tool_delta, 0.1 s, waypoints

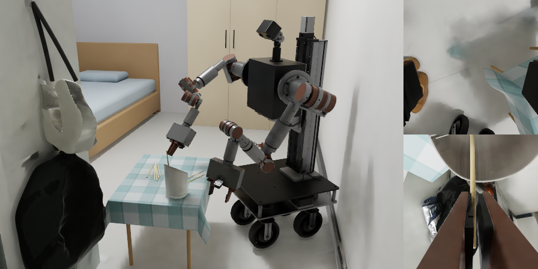R -153 687 1625, -49 75 -45, 64 -4 -77, 4. L 74 763 1340, -23 97 -8, -84 -15 53, 72. Camera 923, 0 34 94, 100 0 0

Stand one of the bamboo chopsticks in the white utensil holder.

R503499503500501500508 L500500500
